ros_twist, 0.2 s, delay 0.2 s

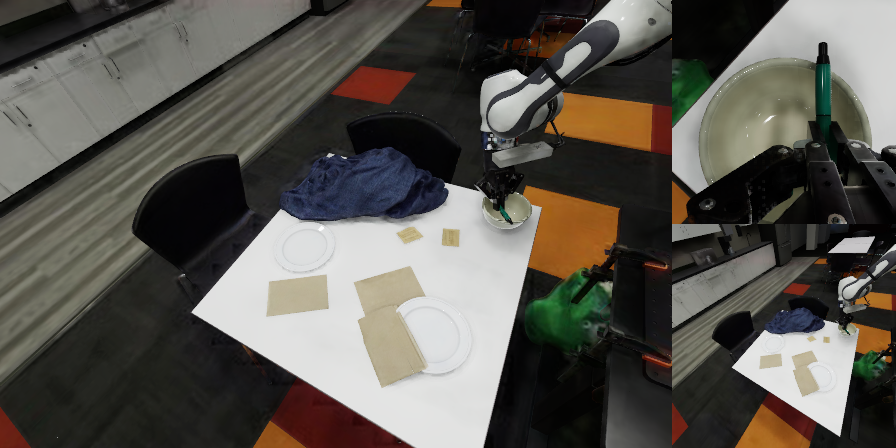R 449 -245 74, -28 32 -91, 76 65 -1, 10. Camera 457 509 791, 40 -53 -75, -87 -48 -12

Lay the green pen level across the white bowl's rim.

twist: {linear: {x: 0.002, y: 0.001, z: -0.001}, angular: {x: 0.00, y: 0.00, z: 0.00}}
gripper: {position: 0.000}
